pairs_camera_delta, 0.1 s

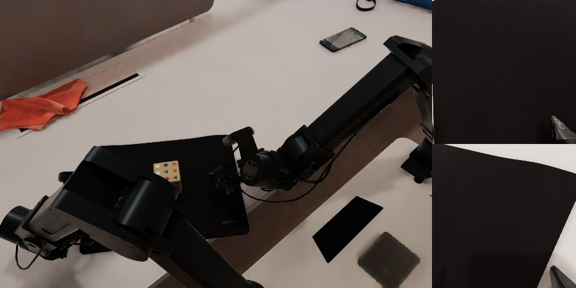R 26 60 832, -61 -3 79, 76 -31 57, 87. L -262 132 781, 14 -25 96, 99 -1 -15, 87. Camera 704, 0 -63 -77

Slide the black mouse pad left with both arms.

R: position x=-17 y=+12 z=-12 rotation rx=-3.2 ry=-2.6 rz=-1.2 grip=-1 | L: position x=+15 y=+3 z=+4 rotation rx=-0.8 ry=+1.8 rz=-1.0
